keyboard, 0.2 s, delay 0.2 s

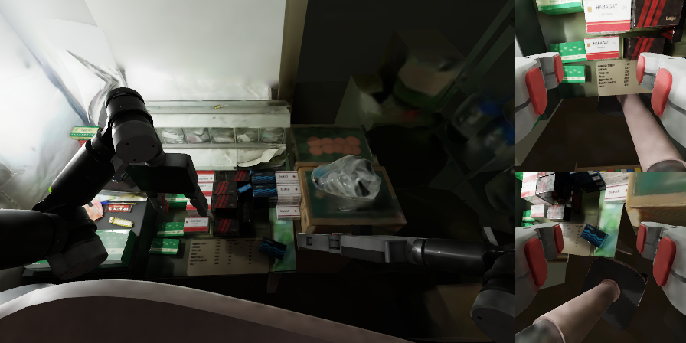R 174 669 241, -44 82 38, 90 42 14, 106. L -224 693 340, 0 100 1, 100 0 -8, 106. Base. Head 12 54. Camera 878, 0 82 58, 100 0 0

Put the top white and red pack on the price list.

B 3 1 -0.2
